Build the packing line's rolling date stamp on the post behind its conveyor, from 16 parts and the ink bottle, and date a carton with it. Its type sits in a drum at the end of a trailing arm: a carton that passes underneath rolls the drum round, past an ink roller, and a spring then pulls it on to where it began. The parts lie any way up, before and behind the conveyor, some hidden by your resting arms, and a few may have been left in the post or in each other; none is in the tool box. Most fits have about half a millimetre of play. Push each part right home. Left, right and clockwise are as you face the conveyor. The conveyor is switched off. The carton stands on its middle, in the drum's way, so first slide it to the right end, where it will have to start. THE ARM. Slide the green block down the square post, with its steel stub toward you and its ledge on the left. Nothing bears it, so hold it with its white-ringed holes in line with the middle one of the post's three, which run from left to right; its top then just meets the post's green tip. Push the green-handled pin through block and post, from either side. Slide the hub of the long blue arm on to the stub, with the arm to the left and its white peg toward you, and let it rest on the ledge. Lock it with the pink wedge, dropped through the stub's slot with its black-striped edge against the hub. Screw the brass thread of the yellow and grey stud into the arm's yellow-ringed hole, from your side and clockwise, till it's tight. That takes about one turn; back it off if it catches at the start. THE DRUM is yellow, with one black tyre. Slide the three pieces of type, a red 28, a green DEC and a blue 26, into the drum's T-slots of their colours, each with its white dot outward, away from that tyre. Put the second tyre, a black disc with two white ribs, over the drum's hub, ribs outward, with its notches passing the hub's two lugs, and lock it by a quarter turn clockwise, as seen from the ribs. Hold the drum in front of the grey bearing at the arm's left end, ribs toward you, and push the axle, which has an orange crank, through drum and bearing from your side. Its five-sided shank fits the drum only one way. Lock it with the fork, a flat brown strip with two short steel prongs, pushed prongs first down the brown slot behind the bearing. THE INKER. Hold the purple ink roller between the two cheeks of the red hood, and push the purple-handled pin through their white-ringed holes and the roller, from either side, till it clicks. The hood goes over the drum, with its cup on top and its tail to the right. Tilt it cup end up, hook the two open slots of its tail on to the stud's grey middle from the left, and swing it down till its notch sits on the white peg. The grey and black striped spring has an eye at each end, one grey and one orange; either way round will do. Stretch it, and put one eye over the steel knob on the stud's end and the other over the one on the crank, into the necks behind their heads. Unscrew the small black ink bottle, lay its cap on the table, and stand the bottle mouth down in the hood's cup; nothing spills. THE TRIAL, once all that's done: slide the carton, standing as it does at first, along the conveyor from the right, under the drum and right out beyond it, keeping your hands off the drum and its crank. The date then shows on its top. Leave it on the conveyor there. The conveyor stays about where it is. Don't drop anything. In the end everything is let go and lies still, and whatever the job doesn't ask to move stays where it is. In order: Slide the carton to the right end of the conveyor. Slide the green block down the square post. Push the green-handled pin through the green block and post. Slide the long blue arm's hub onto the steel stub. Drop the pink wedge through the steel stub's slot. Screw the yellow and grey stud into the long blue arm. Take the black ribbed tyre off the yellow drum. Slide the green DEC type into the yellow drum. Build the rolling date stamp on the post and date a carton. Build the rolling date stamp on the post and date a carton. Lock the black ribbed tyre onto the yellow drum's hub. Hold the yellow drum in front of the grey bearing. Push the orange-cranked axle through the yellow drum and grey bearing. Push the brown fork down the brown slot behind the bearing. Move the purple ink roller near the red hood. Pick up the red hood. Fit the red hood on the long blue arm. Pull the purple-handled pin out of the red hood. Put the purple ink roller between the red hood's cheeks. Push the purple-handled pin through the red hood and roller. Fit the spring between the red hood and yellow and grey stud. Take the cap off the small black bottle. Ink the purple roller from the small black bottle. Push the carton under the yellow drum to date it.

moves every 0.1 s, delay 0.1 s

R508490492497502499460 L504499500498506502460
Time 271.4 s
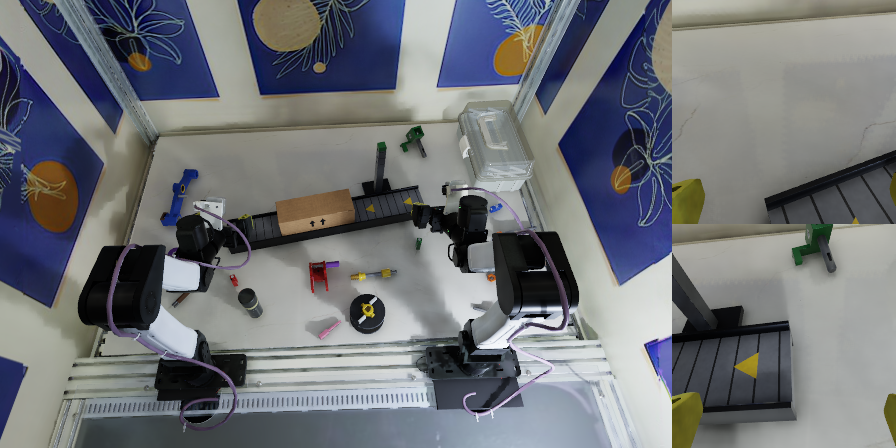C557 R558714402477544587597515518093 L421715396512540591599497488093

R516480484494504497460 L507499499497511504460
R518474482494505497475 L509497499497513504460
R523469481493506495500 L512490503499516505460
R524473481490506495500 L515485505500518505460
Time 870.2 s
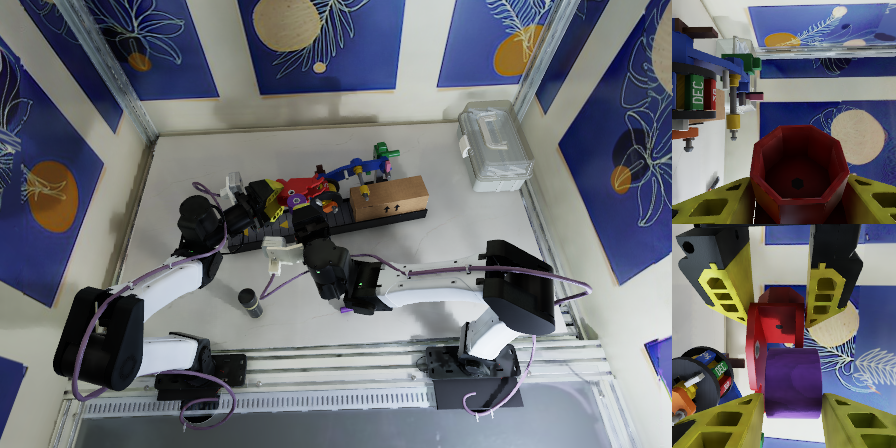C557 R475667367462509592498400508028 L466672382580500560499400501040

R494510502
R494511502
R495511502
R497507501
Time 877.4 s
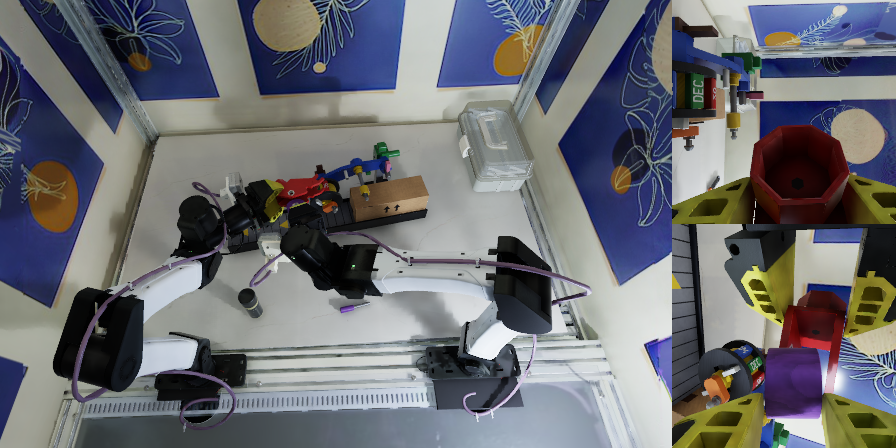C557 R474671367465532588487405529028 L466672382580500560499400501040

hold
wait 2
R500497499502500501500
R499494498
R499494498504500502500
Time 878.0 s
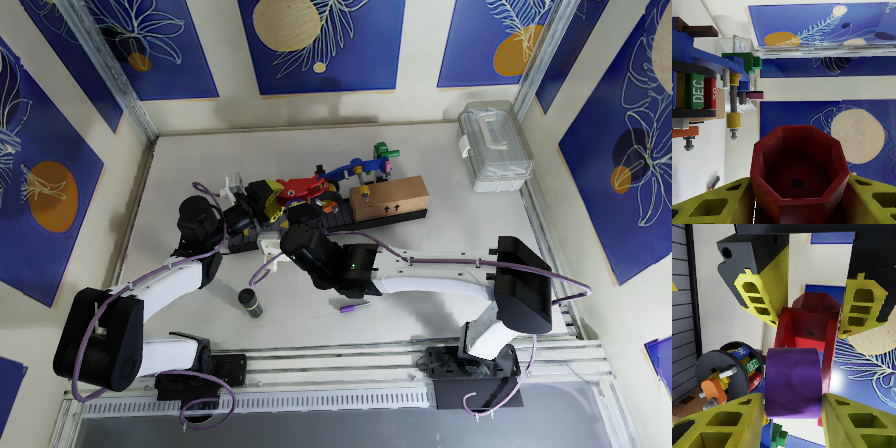C557 R474670367465531588488405529028 L466672382580500560499400501040

R500494498506500502500
R501496499505501501500
R503499499504501501500 L500502500
R504500498503502501500 L500504501
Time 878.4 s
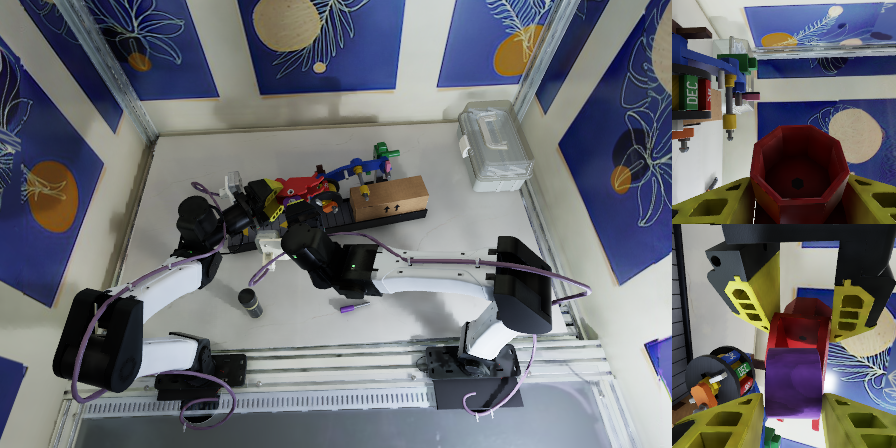C557 R473668367463528589489404526028 L466671382580499560499400500040

R504501498502502501500 L500505501
R505501498502502501500 L500505501
R505500498 L500505501
R504500498 L500505501
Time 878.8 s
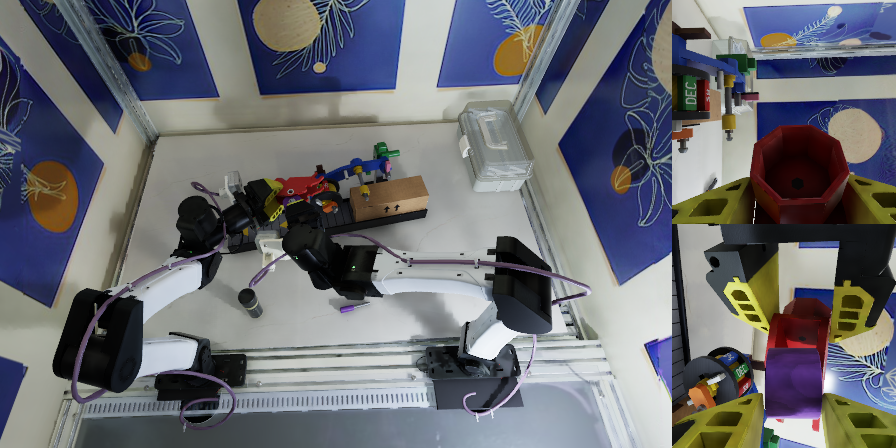C557 R473668367464527589490404525028 L466671382580499560499400500040

R504500498 L500505501
R503500498 L500505501
R502500499 L500504501
L500504501
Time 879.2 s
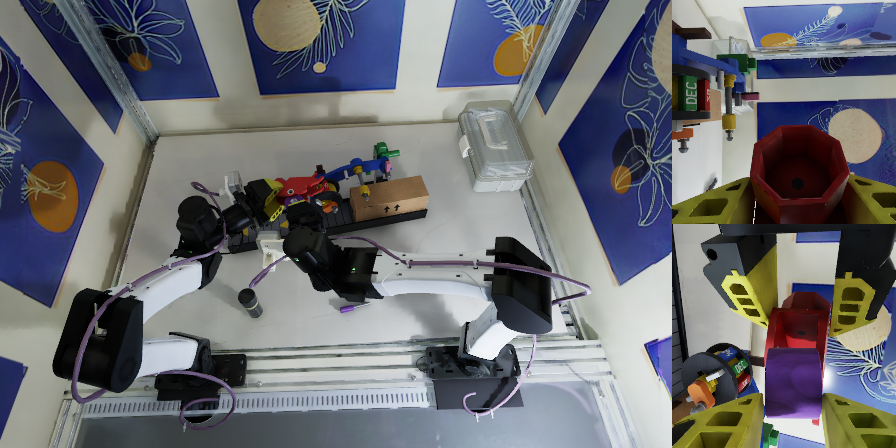C557 R474668367465525590491403524028 L466671382580499560499400500040

L500504501
L500503501
L500503501
L500503501
L500502501
R500499499
R500498499
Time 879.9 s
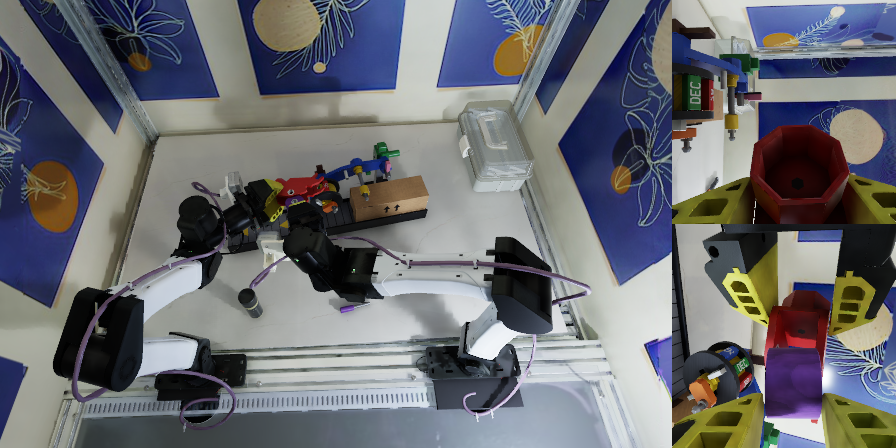C557 R474669367465526590490403524028 L466672382580500560499400501040

R499498499
hold
hold
hold
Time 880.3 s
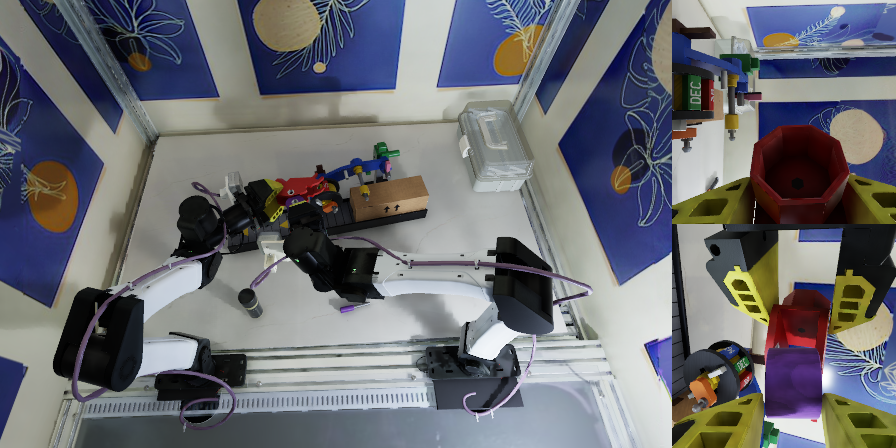C557 R474669367465526590489404524028 L466672382580500560499400501040

R499498500
R499498500
R499498500
R499498500504500502500
R499498500507500504500
R498499500510500505500
R498497501512500506500
R499495503513501507500 L500495500
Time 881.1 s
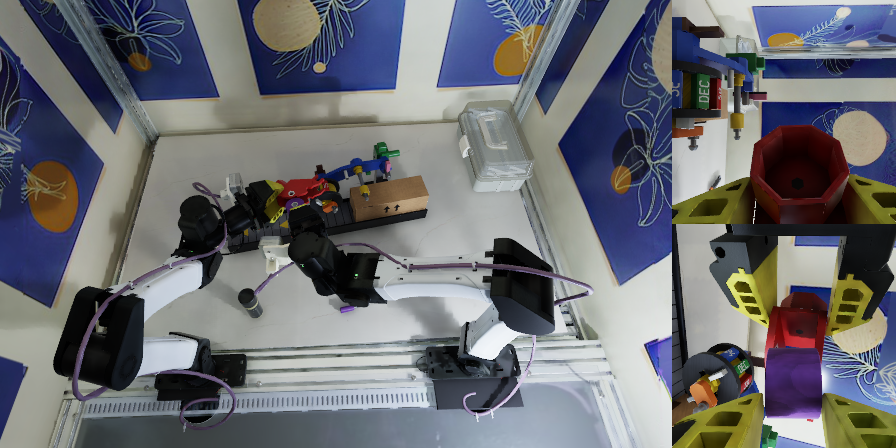C557 R474670366463522590490402519028 L466673382580502560500400503040

R500496504514502507500 L500494499503500500490
R500498504511503505500 L500494499503500499490
R499501504507503503500 L500494500
R498506504503503500500 L500494500
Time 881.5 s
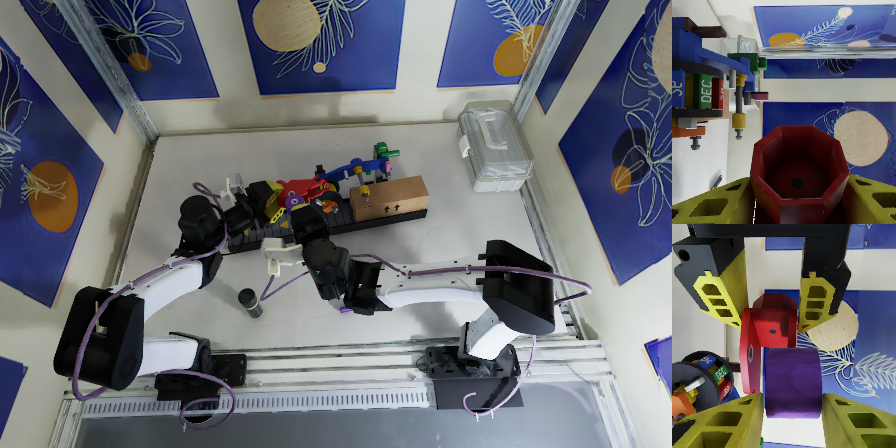C557 R475666366461508592498400508028 L466674382580502560500400503040

R498514503501503498500 L500494500
R498518503500503496500 L500495500
R498519503500503495500 L500495500
R498519502499502495500 L500495500
